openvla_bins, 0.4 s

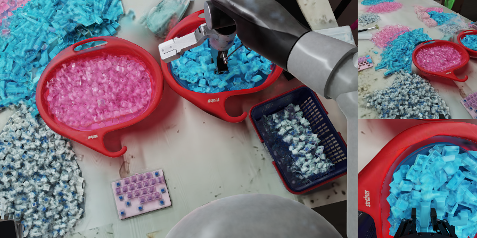R 98 -143 1053, 0 29 96, -22 -93 28, 25. L -403 200 779, 13 -59 80, 99 14 -6, 69. Camera 1072, 0 -29 -96

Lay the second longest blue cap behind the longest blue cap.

128 130 133 128 129 128 76 128 128 128 128 128 128 255
